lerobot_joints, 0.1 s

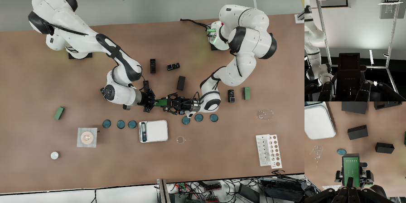R joints 71 8 -29 -115 47 143 107, 454 -2 322, 7 61 -79, -99 10 0, 0. L joints -16 35 -9 -119 -109 87 -25, 461 38 269, -9 -95 30, 100 -9 0, 41. Camera 584 -39 1525, -11 1 -99, 7 100 0
{"right_j1.pos": 70.5, "right_j2.pos": 8.0, "right_j3.pos": -28.6, "right_j4.pos": -114.6, "right_j5.pos": 47.4, "right_j6.pos": 142.9, "right_j7.pos": 107.0, "right_grip.pos": 0, "left_j1.pos": -15.6, "left_j2.pos": 35.4, "left_j3.pos": -9.4, "left_j4.pos": -118.8, "left_j5.pos": -109.1, "left_j6.pos": 87.2, "left_j7.pos": -24.9, "left_grip.pos": 47}

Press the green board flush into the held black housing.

{"right_j1.pos": 70.5, "right_j2.pos": 10.1, "right_j3.pos": -28.4, "right_j4.pos": -113.6, "right_j5.pos": 49.0, "right_j6.pos": 143.3, "right_j7.pos": 106.1, "right_grip.pos": 0, "left_j1.pos": -15.6, "left_j2.pos": 35.4, "left_j3.pos": -9.4, "left_j4.pos": -118.8, "left_j5.pos": -109.1, "left_j6.pos": 87.2, "left_j7.pos": -24.9, "left_grip.pos": 1}
